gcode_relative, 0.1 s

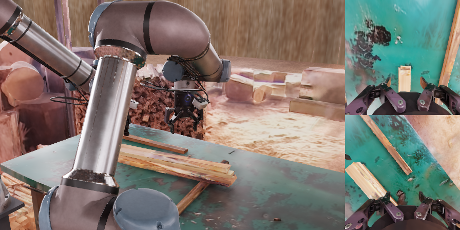R 636 6 121, 0 0 -100, 78 -62 0, 88. L 503 222 85, 1 -20 -98, 100 6 0, 88. Camera -405 -634 570, 79 53 -30, 55 -83 0

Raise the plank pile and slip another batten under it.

T1 G91 G1 X8.4 Y23.8 Z-5.5 A0.0 B0.0 C4.5 S87.3
T2 G91 G1 X0.0 Y0.0 Z0.0 A0.0 B0.0 C0.0 S87.4
